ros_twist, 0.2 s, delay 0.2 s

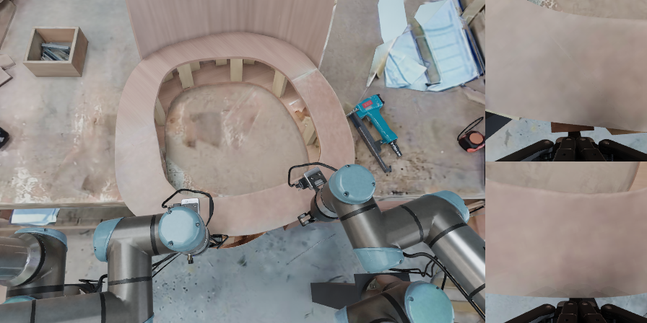R 231 -237 138, -2 -1 -100, 42 -91 0, 0. L 165 75 130, 0 -1 -100, 5 -100 1, 0. Camera 80 -16 999, 34 -3 -94, -3 -100 2

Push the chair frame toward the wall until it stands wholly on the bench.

right_twist: {linear: {x: 0.010, y: 0.001, z: 0.003}, angular: {x: 0.00, y: 0.00, z: 0.00}}
right_gripper: {position: 0.000}
left_twist: {linear: {x: 0.010, y: 0.001, z: 0.002}, angular: {x: 0.00, y: 0.00, z: 0.00}}
left_gripper: {position: 0.000}
